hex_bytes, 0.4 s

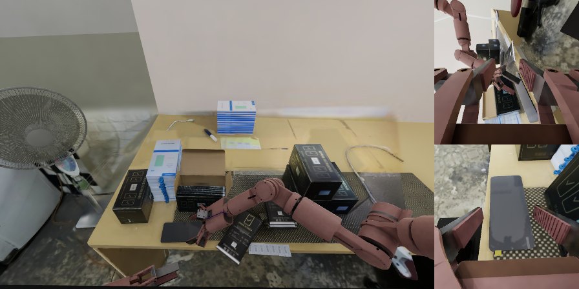R -104 669 309, -70 71 0, 1 0 100, 80. L -129 611 166, 88 25 42, -23 97 -10, 40. Base. Camera 688, -1 65 76, 100 1 0

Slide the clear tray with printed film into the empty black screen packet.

7DD7FA81181C80F7F7003800800800800800800821800800800
